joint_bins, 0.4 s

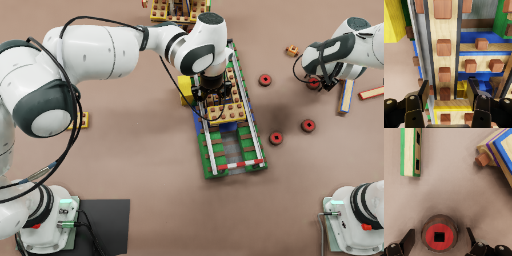R joints -141 -22 151 -138 26 156 42, 487 -467 14, 0 -1 -100, -80 -60 0, 76. L joints -45 38 -12 -91 -7 122 -60, 353 -44 101, -25 -6 -97, 16 -99 2, 55. Camera -93 19 1035, 35 1 -94, 0 -100 -1

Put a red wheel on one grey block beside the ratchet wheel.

128 128 128 128 128 128 128 219 128 128 128 128 128 128 128 161
